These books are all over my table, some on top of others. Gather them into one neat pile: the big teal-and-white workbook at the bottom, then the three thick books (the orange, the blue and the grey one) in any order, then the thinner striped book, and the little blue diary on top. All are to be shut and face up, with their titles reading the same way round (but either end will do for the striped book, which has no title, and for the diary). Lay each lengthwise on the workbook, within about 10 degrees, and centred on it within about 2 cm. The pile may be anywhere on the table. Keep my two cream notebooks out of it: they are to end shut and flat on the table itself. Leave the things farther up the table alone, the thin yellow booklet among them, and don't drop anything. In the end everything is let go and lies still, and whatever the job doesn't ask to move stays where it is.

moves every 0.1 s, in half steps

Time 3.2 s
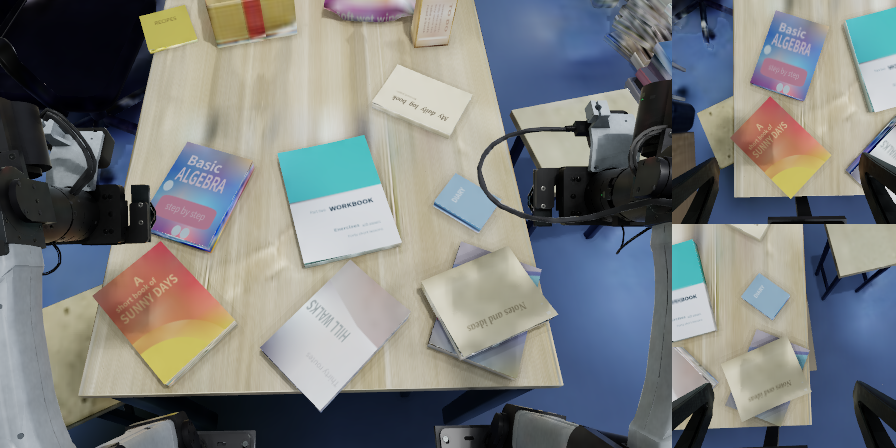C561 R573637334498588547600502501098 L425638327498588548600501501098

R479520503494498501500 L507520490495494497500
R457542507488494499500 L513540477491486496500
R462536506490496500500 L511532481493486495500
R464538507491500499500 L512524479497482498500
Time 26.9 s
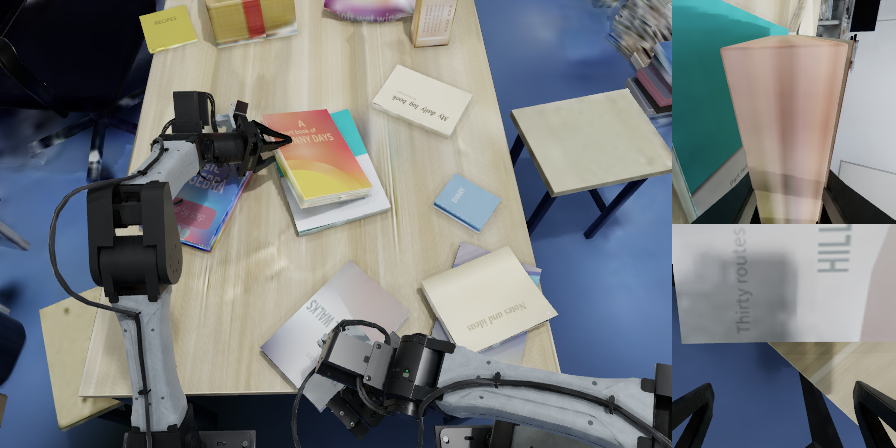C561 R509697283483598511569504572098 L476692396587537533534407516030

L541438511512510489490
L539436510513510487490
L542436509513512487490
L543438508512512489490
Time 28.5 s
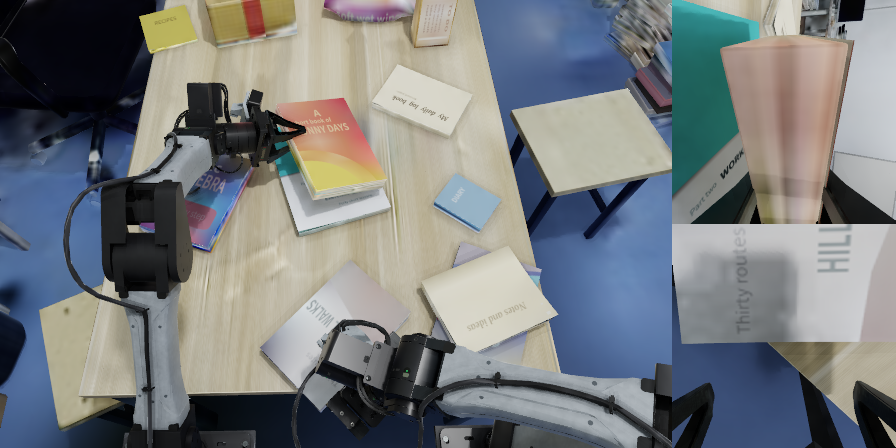C561 R509697283483598511569504572098 L483687398590531530529405510030

L497484498
L497488498
L497498498
L497508498
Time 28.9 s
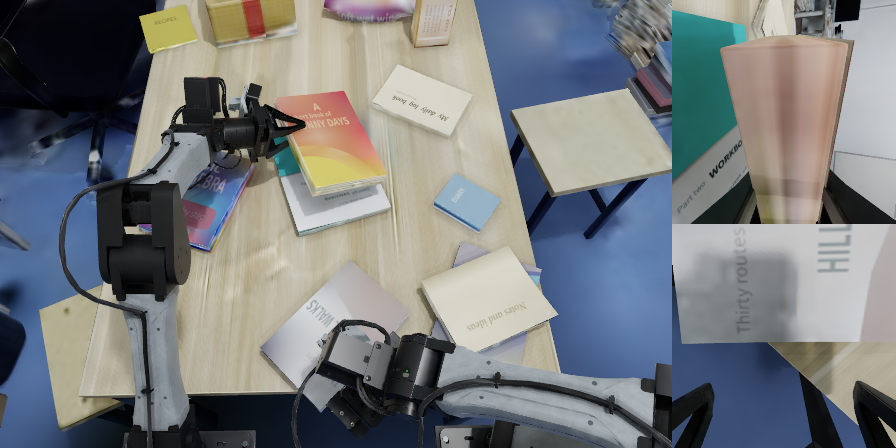C561 R509697283483598511569504572098 L483683398590530530529405508030

L497516498
L497516498
L497516498
L498514499
L498510499
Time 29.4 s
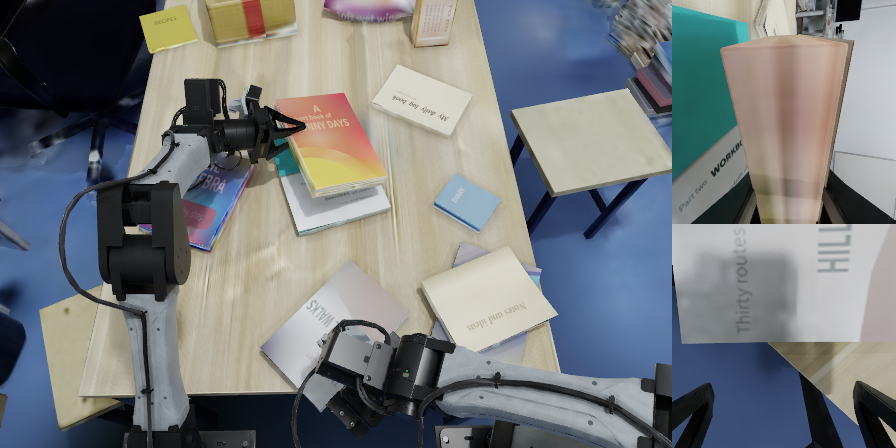C561 R509697283483598511569504572098 L483684398590530530529405508030

L500508500
L499508502
L499506502
L499506502
L501524506501508503490
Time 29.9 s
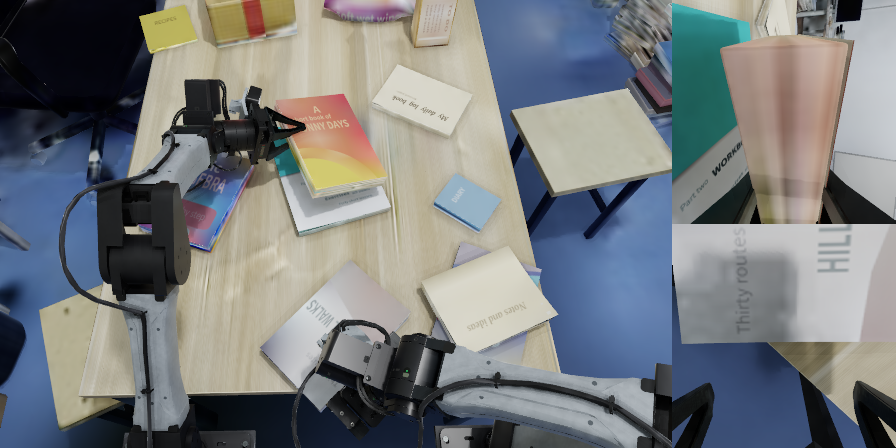C561 R509697283483598511569504572098 L483684398590530530529405509030

L502544511501516503490
L502558516504516501490
L503570517510512500490
L504568505504508498490
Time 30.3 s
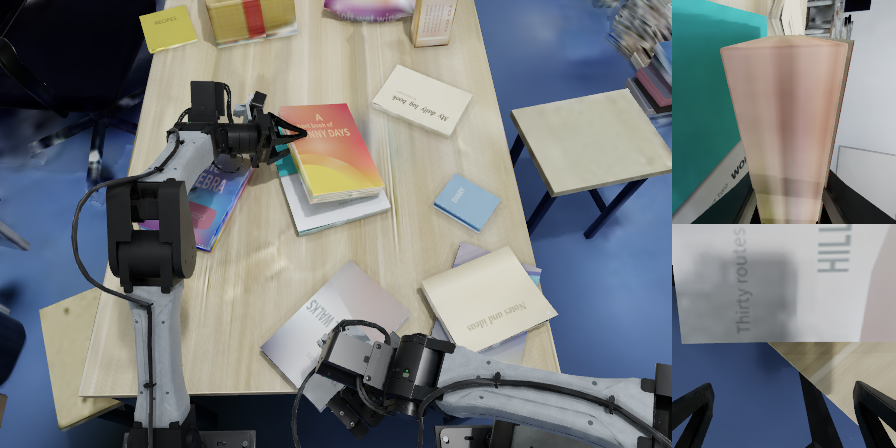C561 R509697283483598511569504572098 L483691399591533526532406509030

L502554504502506497490
L503536502501506496535
L504532498498506496535
L501534498498504496528
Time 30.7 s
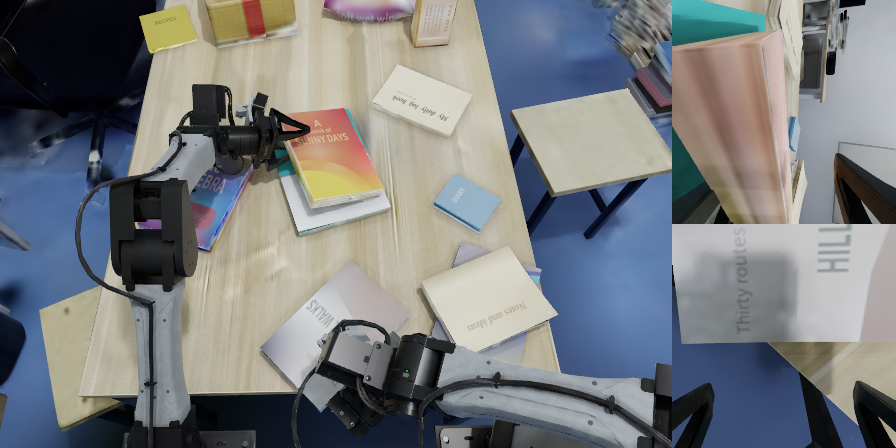C561 R509697283483598511569504572098 L484691399592530524530405505064

L499540502
L499544502
L496550502492498504500
L496548502492498504500
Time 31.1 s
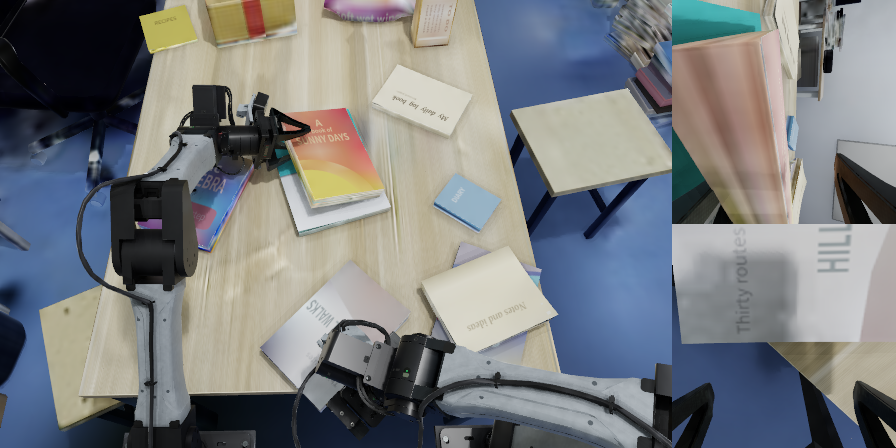C561 R509697283483598511569504572098 L484692399593529524529404505064

L496544502492498516500
L498528503492498526500
L493514510502500536500
L488510518509500540500
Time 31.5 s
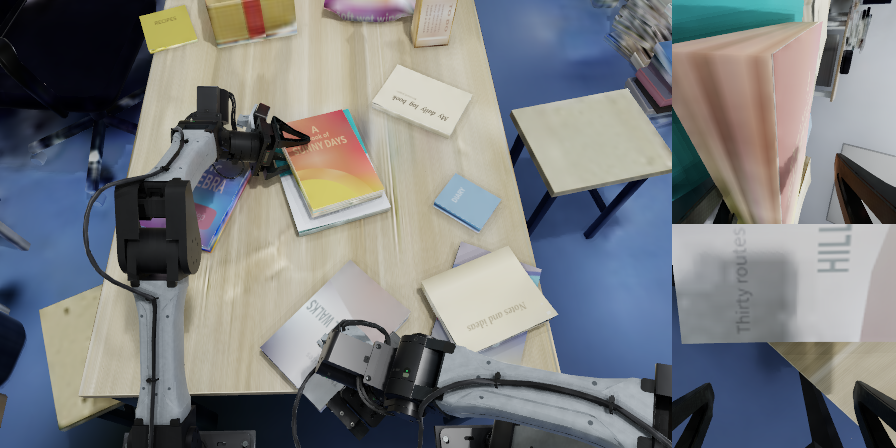C561 R509697283483598511569504572098 L482697397589540520538409516064

L475512512512500532500
L461516507511500522500
L443514498509500516500
L429506498508498510500
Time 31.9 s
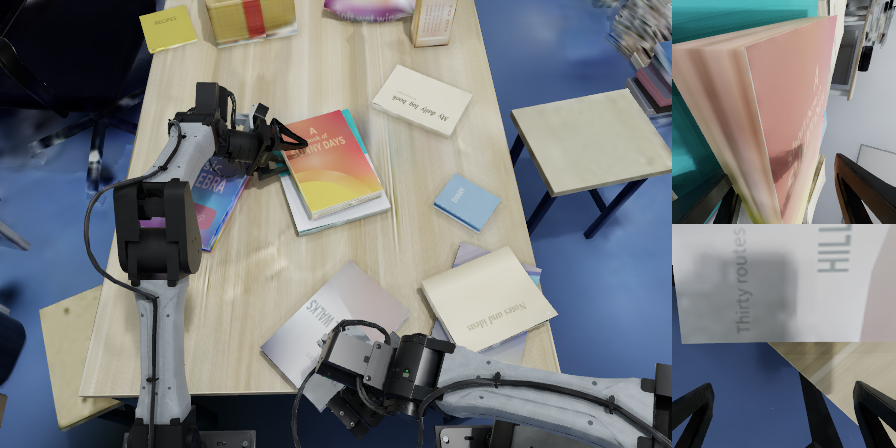C561 R509697283483598511569504572098 L479699395586548518546412514064

L436500505509498508500
L444482503510498507500
L455470498508500506500
L466454494504500508500
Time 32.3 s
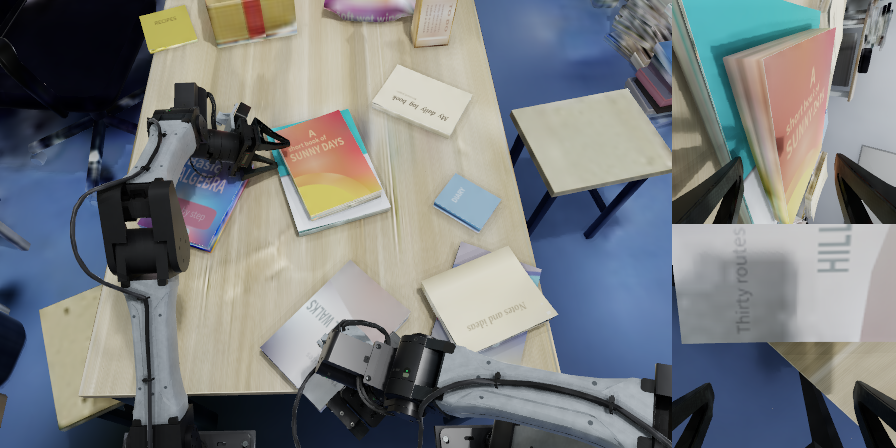C561 R509697283483598511569504572098 L472698395586548520546412513064

L468430500507500507500
L477440506510498507500
L483460508512498508500
L486480503506498509500
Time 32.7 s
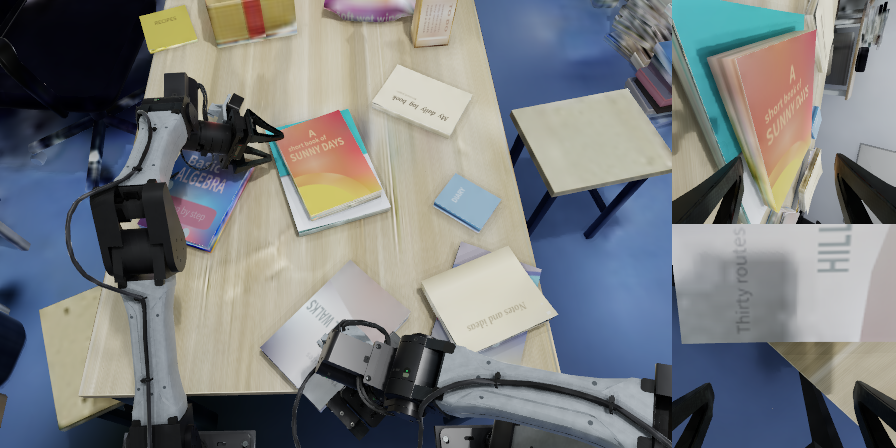C561 R509697283483598511569504572098 L469692395586547519546412512064

L487482501504498508500
L486482503504498508500
L486484503504498508500
L486486503504498508500
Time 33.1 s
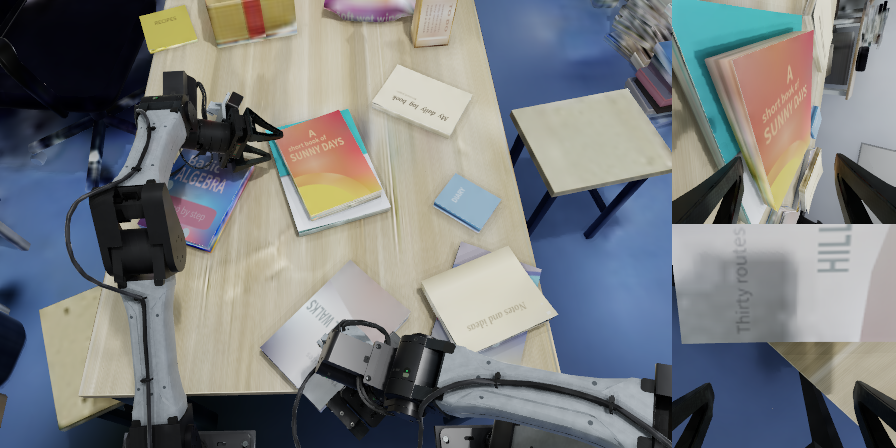C561 R509697283483598511569504572098 L469691395586548520546412511064

L489488502504498508500
L493490503504498505500
L497492501
hold
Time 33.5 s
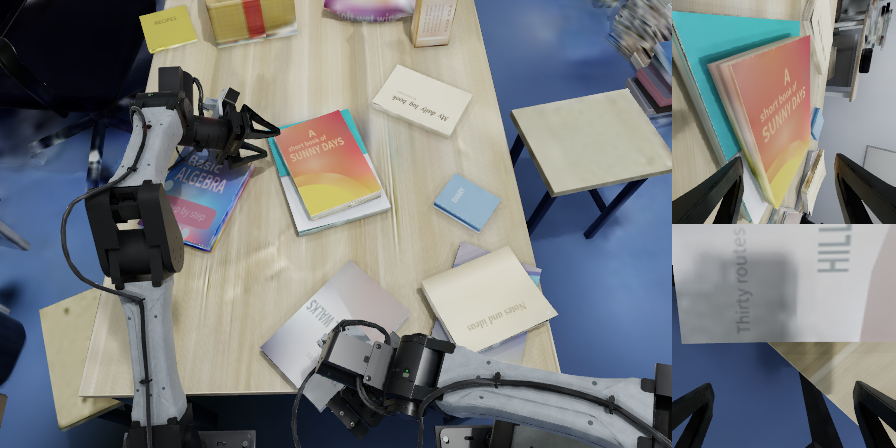C561 R509697283483598511569504572098 L468689395584550521549413510064

L499506497
L499510497
L499510497
L501508498
L501508498
L501508498
L501508498
L501508498
R499522502 L501508498
R497546501 L501508498
